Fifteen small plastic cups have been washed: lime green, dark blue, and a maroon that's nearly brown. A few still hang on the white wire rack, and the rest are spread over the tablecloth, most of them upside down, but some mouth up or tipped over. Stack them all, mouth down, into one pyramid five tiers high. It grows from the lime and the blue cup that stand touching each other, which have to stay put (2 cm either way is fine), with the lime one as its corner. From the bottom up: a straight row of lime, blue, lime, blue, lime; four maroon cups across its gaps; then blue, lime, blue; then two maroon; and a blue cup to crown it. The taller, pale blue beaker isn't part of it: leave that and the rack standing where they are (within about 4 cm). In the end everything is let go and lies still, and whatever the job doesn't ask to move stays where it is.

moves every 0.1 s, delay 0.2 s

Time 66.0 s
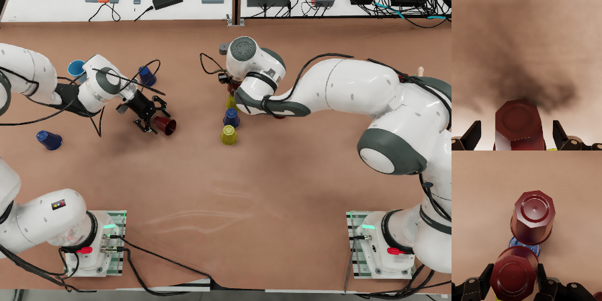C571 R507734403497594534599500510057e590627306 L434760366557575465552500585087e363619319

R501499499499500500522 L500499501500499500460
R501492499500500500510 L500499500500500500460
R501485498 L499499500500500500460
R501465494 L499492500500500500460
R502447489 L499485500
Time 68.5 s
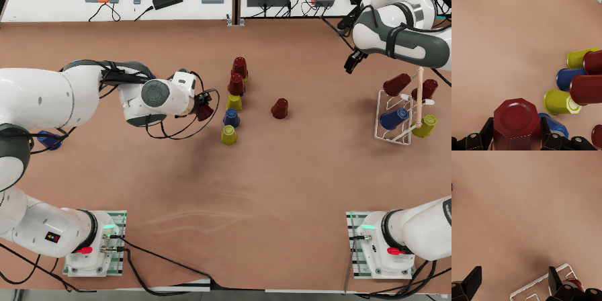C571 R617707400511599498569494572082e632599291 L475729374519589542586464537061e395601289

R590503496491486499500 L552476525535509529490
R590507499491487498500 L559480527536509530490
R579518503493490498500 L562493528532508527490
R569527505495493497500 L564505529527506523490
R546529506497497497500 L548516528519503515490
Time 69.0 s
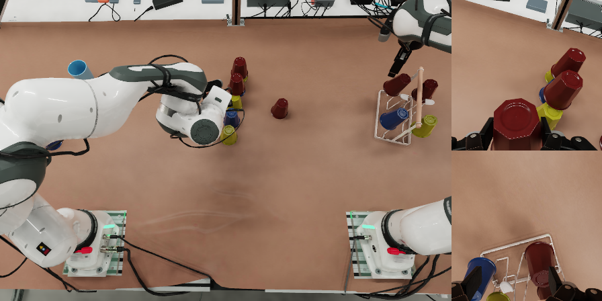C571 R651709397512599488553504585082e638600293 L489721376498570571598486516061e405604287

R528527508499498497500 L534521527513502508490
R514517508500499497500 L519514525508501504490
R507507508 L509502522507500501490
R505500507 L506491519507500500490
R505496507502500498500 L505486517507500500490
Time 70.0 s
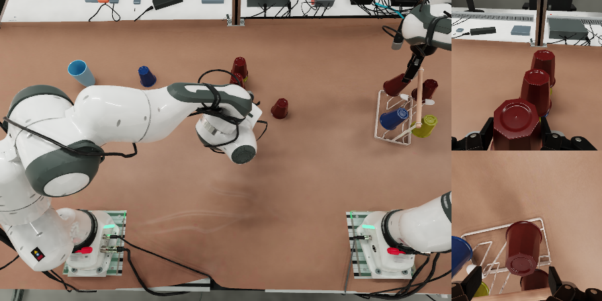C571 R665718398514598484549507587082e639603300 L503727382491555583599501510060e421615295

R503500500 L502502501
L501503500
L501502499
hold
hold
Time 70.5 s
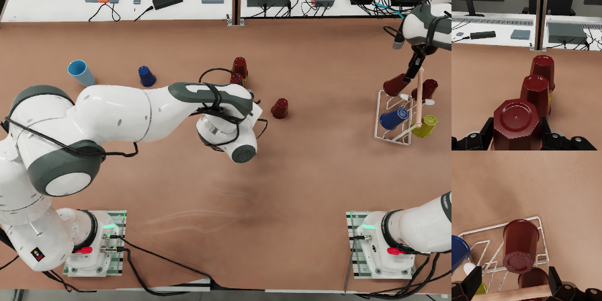C571 R666718399515598485549506587082e639603300 L503726383491554584599500510060e421616295

hold
hold
hold
hold
R500508499 L500504503
R500516499 L500509506
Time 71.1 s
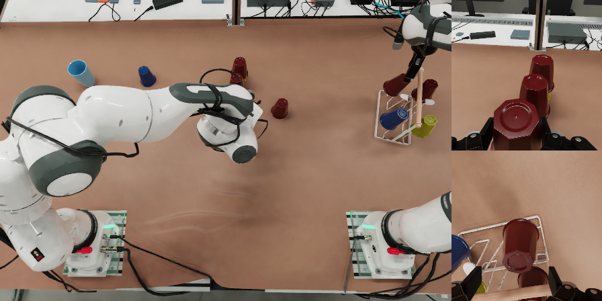C571 R666718399515598485549506587082e639603301 L504726383491553584599500510060e422616295

R500531498501501499500 L501517510
R500543496 L503525513
R500541494 L504525511
R499533494 L504523508
R499518495 L505515505
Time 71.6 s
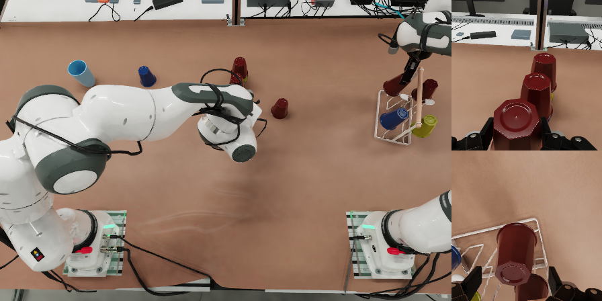C571 R666726399516598486550504587082e638605303 L503730385490553584599501511060e423618296

R498507496 L505508503
R498500496 L504503501
R497498496 L503501501
R497498496 L503501500
R497498496 L502501500
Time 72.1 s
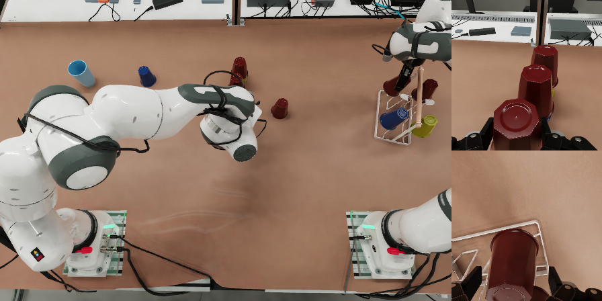C571 R667733399517597485549504587082e637607307 L503734387490553584599501511060e425621299

R497498496 L502501500
R497498496 L502502499
R497498496
R497498496
R498497497
R498498498
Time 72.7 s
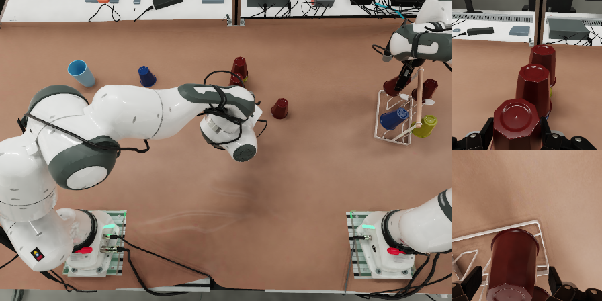C571 R667733399517597485550504587082e637607307 L504734387491553584599500510060e425621299

R498499499
hold
hold
hold
hold
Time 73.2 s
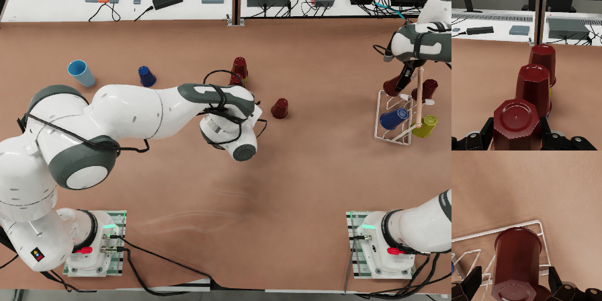C571 R666732398516598486550504587082e638606305 L504734387491553584599500510060e425621299

hold
hold
hold
R501501501500500500460 L500500500500500500528
R501501501500499500460 L500500500500500500528
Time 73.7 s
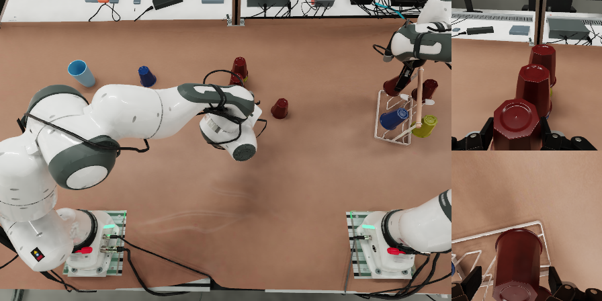C571 R666732398516598486550505586082e638606305 L504734387491553584599500510060e425621299

R501500501500499500460 L500500500500500500528
R501500501500499500460 L500500500500500500522
R501500500499499500460 L500495495500500500510
R501500500499499500460 L501489491
R501496500499499500460 L502474479
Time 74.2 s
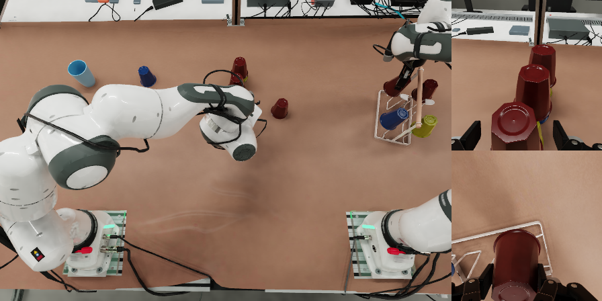C571 R666732398516598486550504586057e638606305 L504734387491553584599500510088e425621298

R501493500 L502458468
R502485500 L490440459
R502477500 L475427454499497501500
R503464500 L444439474495494500500
R504454499 L419456495491491498500
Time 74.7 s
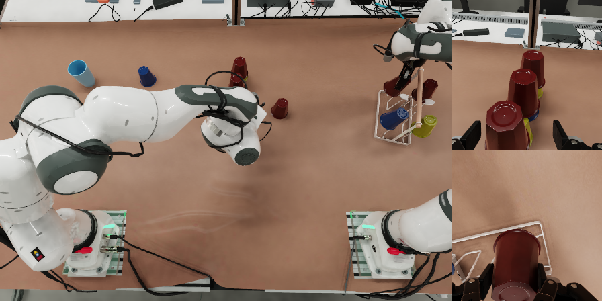C571 R666731398516598486550504587057e638606305 L508726381494554584600497509088e422617295

R505438499 L402480517486487495500
R507425498 L397498530481485492500
R490426489500501498490 L401508535479483490500
R473432480 L408510535479482489500
R449454468499505497490 L415511534480481490500
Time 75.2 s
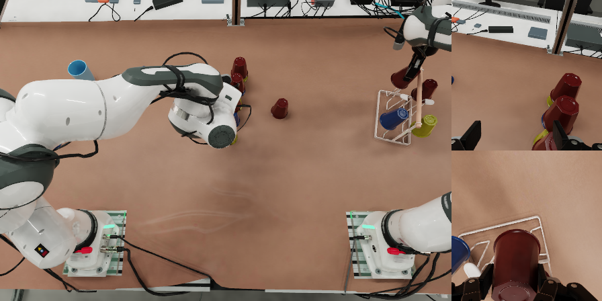C571 R666718398514598486550506587057e639603300 L487713383489561578598492519088e407604287

R431473459499509496490 L421511533481481491500
R423491453499514495490 L424511533481480492500
R422501449498517495490 L426512534482480492500
R424504448498520495490 L429514537482480493500
R425504450499522496490 L432518541483480493500
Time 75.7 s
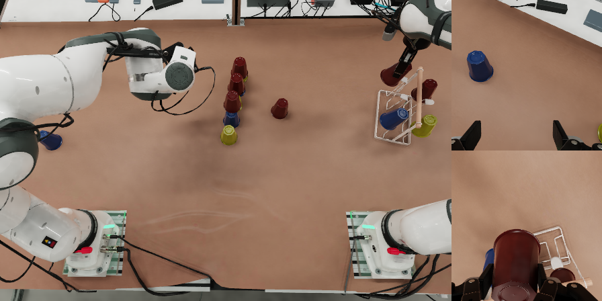C571 R643702389511598484558507581057e639597286 L450719401480582554587489549088e396603292

R422503453499523498490 L435526543483479494500
R420502455499524499490 L435533544483479496500
R418502459498524498490 L446539539485483498500
R418502462498524498490 L457543534488488499500
R416503467498523497490 L476539522491493499500
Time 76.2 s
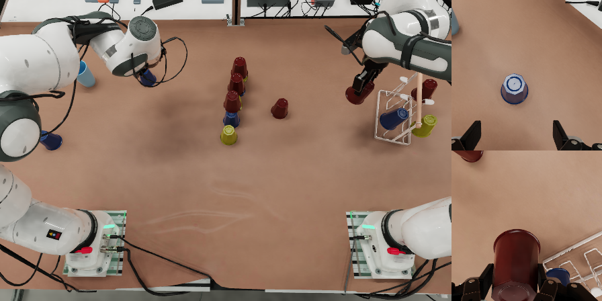C571 R614705374509598480575506566057e636596279 L423725414475591534571493570088e391606301

R415504472497523497490 L491533512493497499500
R413507479497524497490 L501518504495499499500
R411509486496524497490 L506506501496500499500
R408510496496524496490 L506498500
R405511501495524496490 L506496499
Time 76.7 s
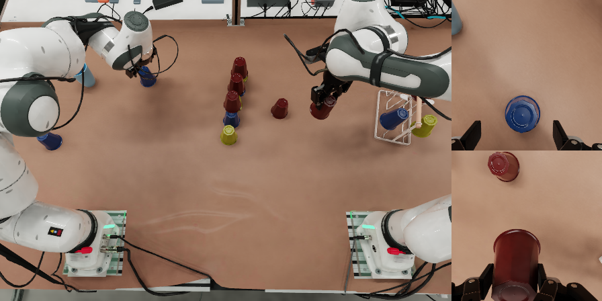C571 R578706359503597475592507539057e631596279 L410740423472593523563499578088e391615314

R402512506495523496490 L506497498
R401512508495523496490 L505498497497500499500
R401514510495523495490 L504498497
R400515510494523495490 L502499497
R401520509494521495490 L500499498
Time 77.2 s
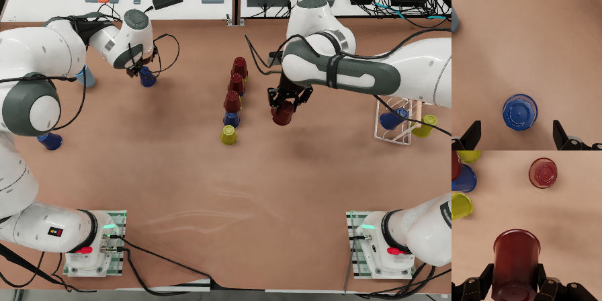C571 R544709356498596471599505511057e619602290 L411739424474594522563499578088e391615314

R402525508494518495490
R414533508495514496490
R425539507496510496490
R448537507496507497490
R467532506497504497490
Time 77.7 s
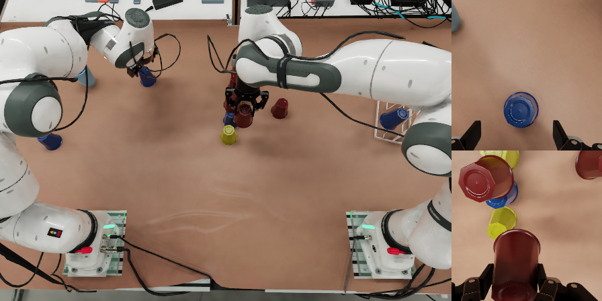C571 R514715357494595468599503490057e603614302 L412739423473594521563500578088e392615314

R482519506498503498490
R490507505499503498490
R493500503499503498490
R495497502499502498490
R496499500499502498490
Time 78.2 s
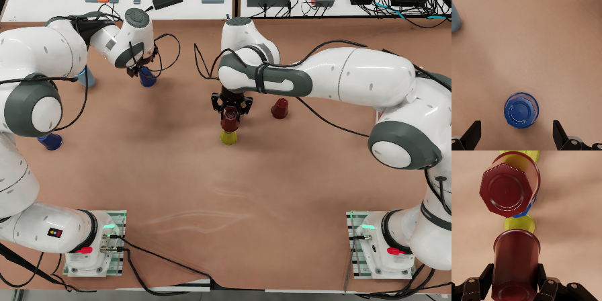C571 R501727358494594466599502486057e594625308 L411739423473594521563500578088e392615314

R497500500499502498490
R497502500
R497503500
R497503500
R498502501
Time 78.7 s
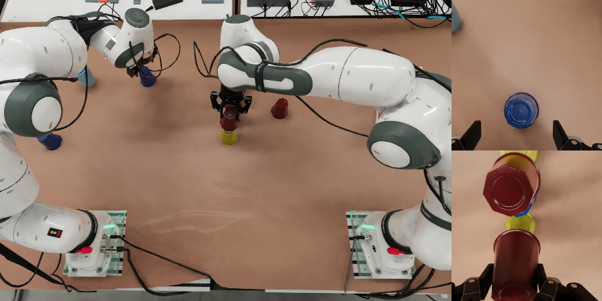C571 R501725358494594466599501484057e593626308 L411739423473594521563500578088e392615314

hold
hold
R502499501
R502499500
R502499499
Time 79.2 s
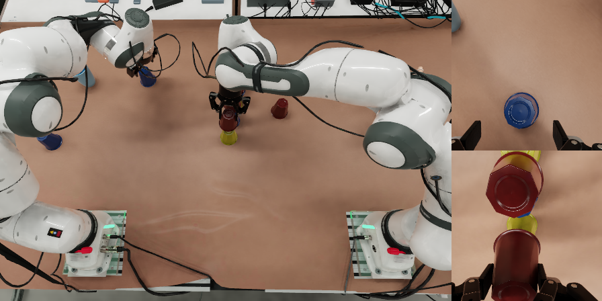C571 R500726358494594466599500484057e592627309 L411739423473594521563500578088e392615314

R501499499
R501499499
R501499499
R502499499
R502503503 L499505501
R503508506 L498509502
R504516510 L496522504
R504524513 L494535506
R502526512 L492540509
R499524511 L492541512
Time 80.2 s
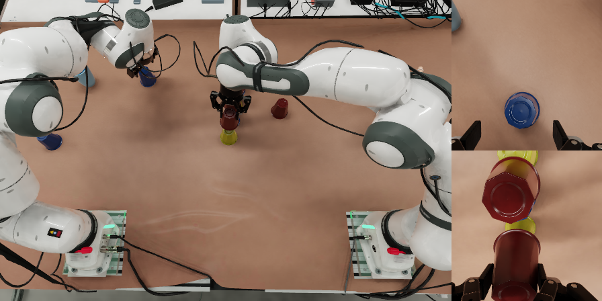C571 R501728360495594466599499483057e592628309 L411741423473594520563501578088e392616315

R496517509 L493532513
R495509508 L495523514
R495504507 L497512514503500501500
R495503507 L498506513504500501500
R496503506 L498503512504500501500
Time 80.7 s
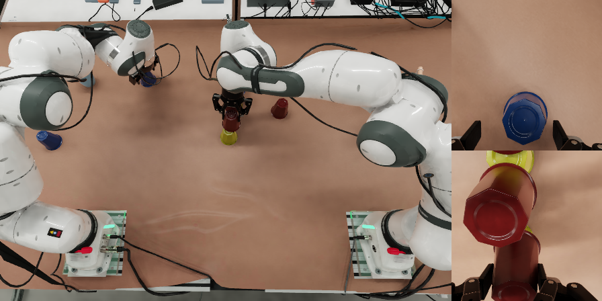C571 R502734361496594465598498483057e591630311 L409753423474595518563502578088e393621320

R496504506 L497502511504500501500
R497504505 L497503510503500501500
R497503504 L497503510503500501500
R498502502 L497503509
R498501500 L498503507
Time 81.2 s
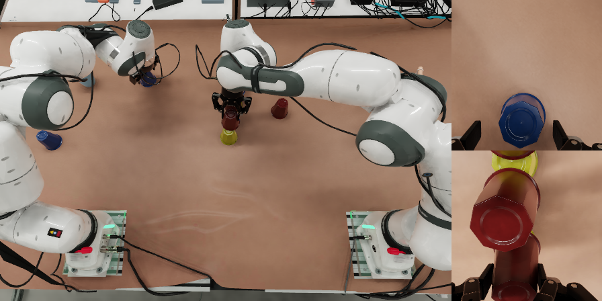C571 R502734363495594466599499484057e591631311 L409753424474595519563501578088e393621320

L499503504
L500501502
hold
hold
hold
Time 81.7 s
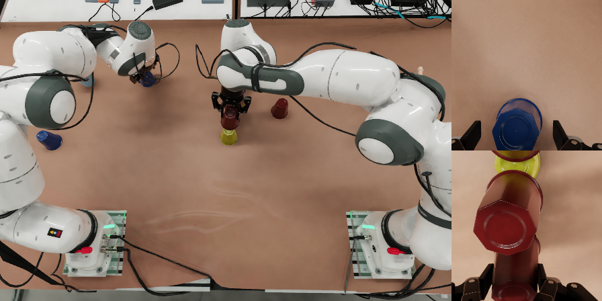C571 R501734363494594466599500484057e591632312 L409754426474594521563500578088e393623322

hold
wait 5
R501501500500500499531 L500499498500500500460
R501500500500500499531 L500499498500500500460
R501500500500500499531 L500499498500500500460
R501499500500500499522 L500499498500500500460
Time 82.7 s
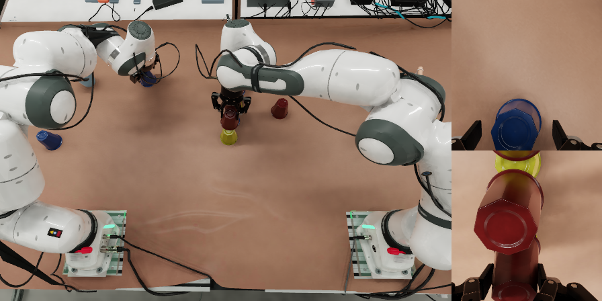C571 R501734363494594466599500484057e591632312 L409754426474594521563500578087e393623322

R501490502501500499509 L500499498500500500460
R500481504 L500499498500500500460
R502460505 L500492498500500500460
R505442506 L500486498
R528430504500503497500 L504468497
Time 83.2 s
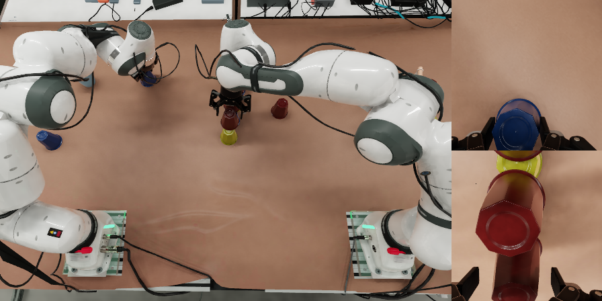C571 R500734363494594466599501484087e591631312 L409754426474594521563500578059e393622321

R552425504501506496500 L509453495
R579438500502511493500 L531444490498504500490
R599453494502516490500 L553442486497508500490
R610470486503521487500 L572447482496514499490
R615481479503525485500 L582453481495519498490
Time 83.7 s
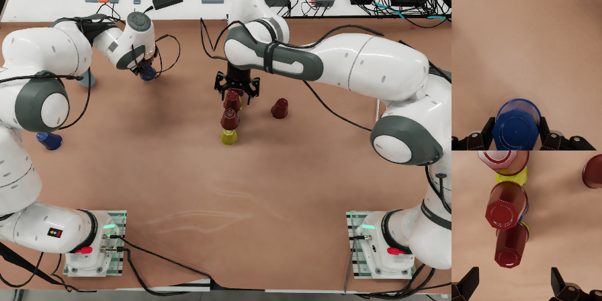C571 R509713368493594467598499479087e598623309 L413742427473593524564498577059e393618317

R614488477504528485500 L586460483494521498490
R612492476505529486500 L585463485494522498490
R610494476506529487500 L584465487495522499490
R609495476507529488500 L584466488495522499490
R608495476507529489500 L585466487495523499490
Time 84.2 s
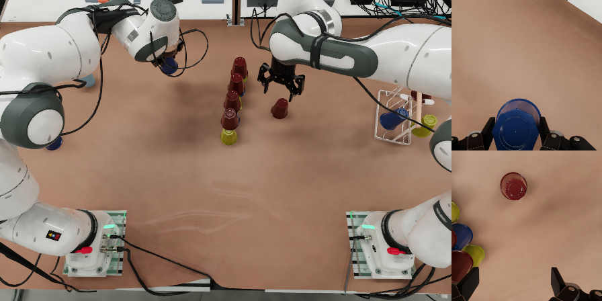C571 R546707368501596471585484450087e614606296 L442723422480593529580499560059e397613310

R606495476508529489500 L587467488495523499490
R605495476508530490495 L589470489496523499490
R603495476508530491495 L591474490496523499490
R602495476509530492495 L593480491496522499490
R601495477509530492500 L594484492496522500490
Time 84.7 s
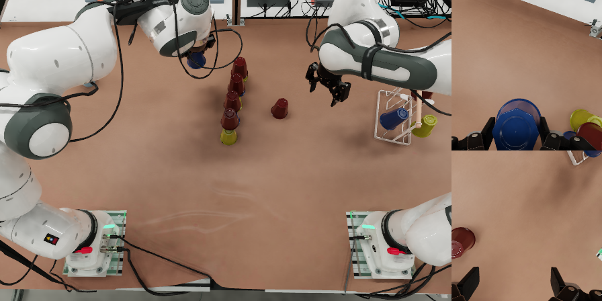C571 R583706366507597477559477423085e630597282 L472708417488593535594499535058e404614308

R599496477510529492500 L587496494496518500490
R598497477510529493500 L580507496496514500490
R596498477510529493500 L557519500497509500490
R595498477511530494500 L537525504497505501490
R593500477511529494500 L519521507497503501490
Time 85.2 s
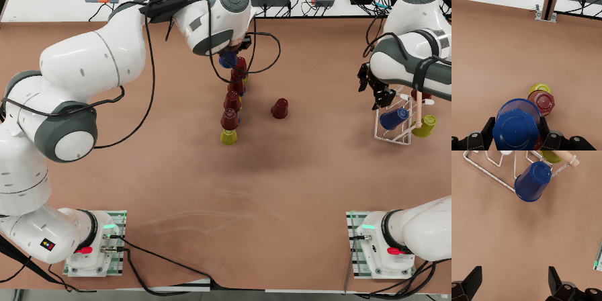C571 R620705364512598483524481405082e642594267 L502701411496593536599499514058e414621310

R592502477511529494500 L508513507498502501490
R591507477511526495500 L504506506498502501490
R590512478510524496500 L503502504498502501490
R579521479508518498500 L503501503498503501490
R568529481506513499500 L503503502498503502490
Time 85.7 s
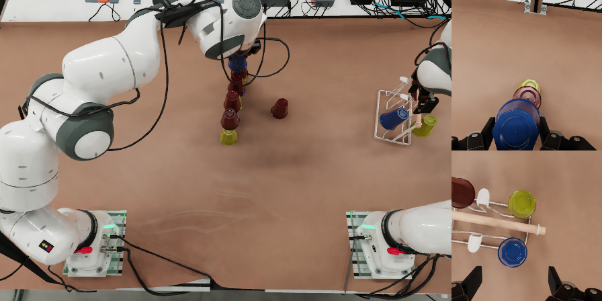C571 R654705361517598489491490401082e646595256 L509707412497594535599499513058e419628313

R542530484504507500500 L504504502
R522530487502503500500 L504505500
R507523491 L505504499
R501515493 L504502498
R500509493 L502499498
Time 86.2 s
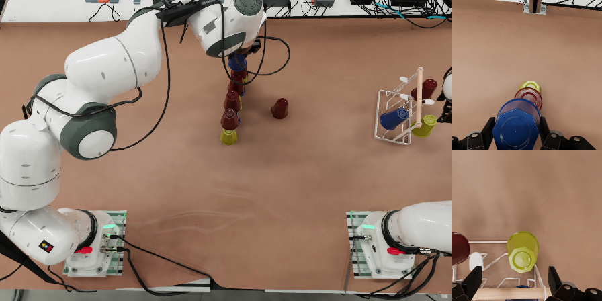C571 R679713357518598493474498404082e648595255 L509707413496594534599501510058e420629314

R500506493 L500498498
R500504493 L499498498
R500504493 L499499498
R500504493 L498500498
R499503494 L498500498
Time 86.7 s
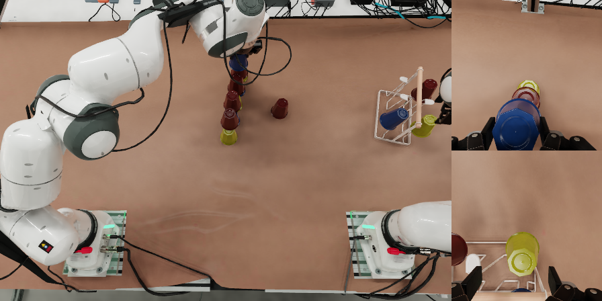C571 R679716357518598493474498403082e647595257 L510708413496594534599501510058e421631314

R499501496 L498500498
R498498497 L498500498
R498497498 L498499499
R498496499 L498499499
R498496499 L498499499
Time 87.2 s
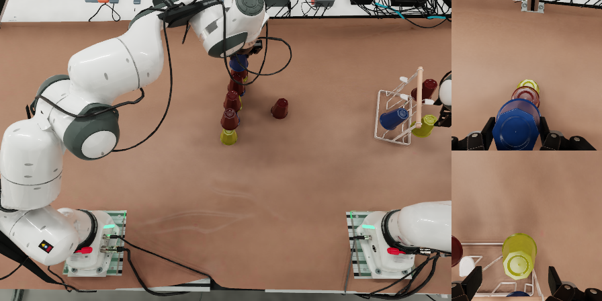C571 R680717356518598493474497403082e648595257 L510708413496594534599500510058e421631314

R498497499 L498499499
R499498498 L498499499
R499499498 L498499499
L498499499
L498500499
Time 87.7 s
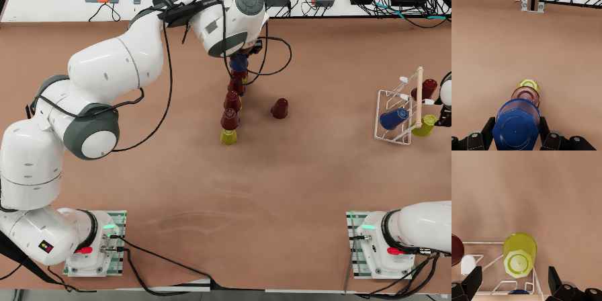C571 R679716356518598494474499403082e648595255 L510708413496594534599500510058e420631314

L498501499
hold
hold
hold
hold
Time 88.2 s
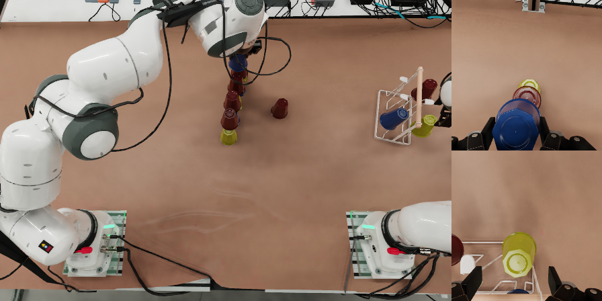C571 R679716356518598494474499403082e648595255 L509707413496594533599501510058e420630314

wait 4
R502502501502500502500 L502504501
R503504500503500505500 L502509501
R506517499506500509500 L503517501
R506528498509499512500 L503524502
R502536498508499511500 L504524502
R498539499505499508500 L504521503
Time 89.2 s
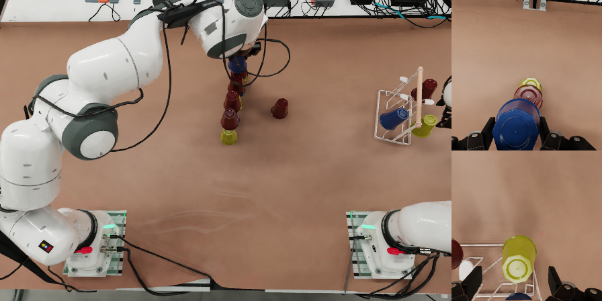C571 R682718355515599496473500404082e649595255 L509709412495594533600502510058e420630314

R496532502502499505500 L505515504
R496527506501499503500 L505509505502498498490
R498519508 L506505505502498498490
R499514508 L506504505502498498490
R499510507 L505504504502498498490
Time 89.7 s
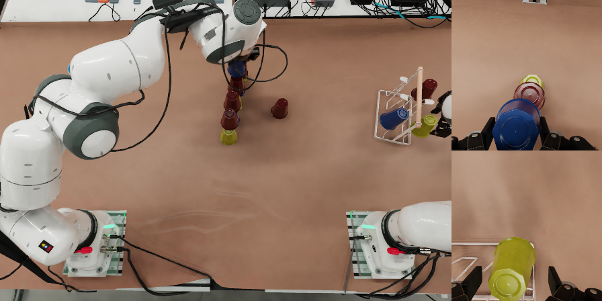C571 R682728353509600501474503404082e650595256 L508714412495594533600502509058e420630314

R499507507501500503500 L505504504
R498506507501500503500 L504504504
R499506507501500503500 L503503504
R500506505 L502502504
R501505504 L501501504
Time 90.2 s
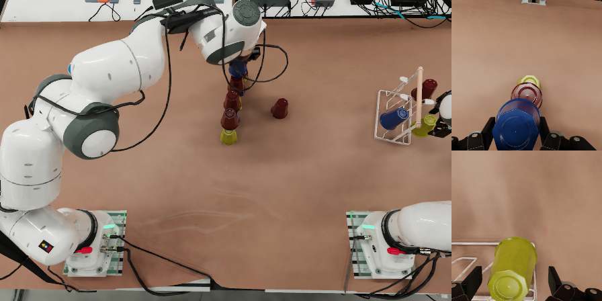C571 R682729353508600502474504404082e650595259 L509715412497594533599500510058e420630314

R501503503 L501499504
R501500503 L501499503
R501498503 L501499503
R501497502 L501499502
R501498500 L502499501
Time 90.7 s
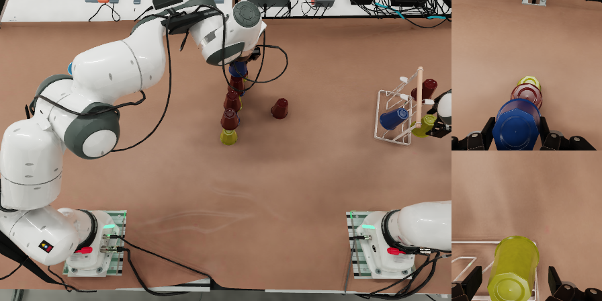C571 R681731354507600502474503404082e650595261 L509716412497594534599500511058e420631314

hold
hold
hold
hold
hold
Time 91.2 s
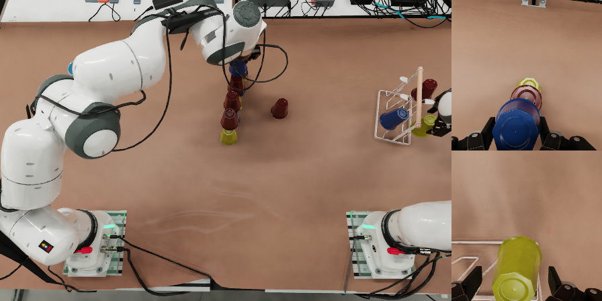C571 R682731355507600502474504404082e650595262 L509716413497594534599499511058e420631315

hold
hold
hold
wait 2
R500499500500500500460 L499500500499500501530
R500499500500500500460 L499500500499500501530
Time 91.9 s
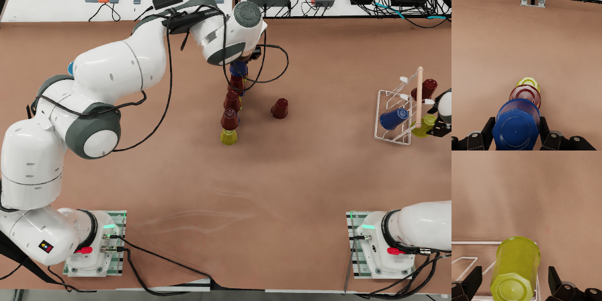C571 R682731355507600501474503404082e650595262 L510715413497594534599499510058e421631315

R500499500500500500460 L498500500499500501530
R500498500500500500460 L499500499500500500523
R499499500500500500460 L499493498500500500511
R499499500500500500460 L499487496
R499495501500500500460 L499467492
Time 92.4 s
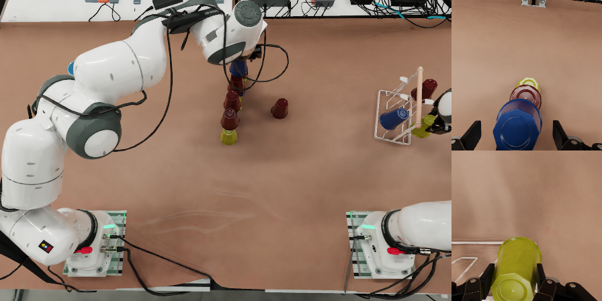C571 R682731355507600501474503404055e650595262 L510715413497594534599500511088e421631315

R499491501 L498449488
R498483501 L477439478
R498476501 L457437470499500500500
R496464500 L430456463497498499500
R495455500 L409477456494496499500
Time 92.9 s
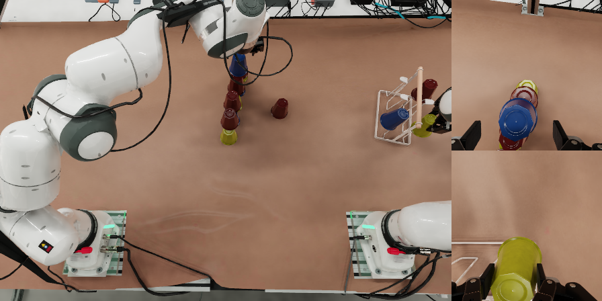C571 R682729355507600500474502404055e650595260 L510703412497593536599499512088e418627312

R494439500 L395497453493494497500
R493426499 L392510452493493496500
R479419502502500500490 L392518452494491495500
R465417504502499500490 L394520452494490494500
R442435509502496500490 L396520453495489494500
